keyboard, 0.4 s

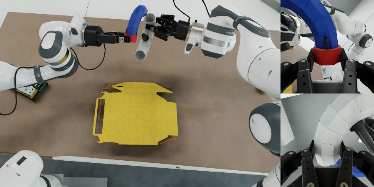R 50 686 653, -96 0 29, -29 -15 -95, 49. L -29 620 514, 97 -15 -20, -24 -65 -72, 48. Camera 965, 1 90 43, 100 -2 0

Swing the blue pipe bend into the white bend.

R> x40 L> d13 r1 s4 x40
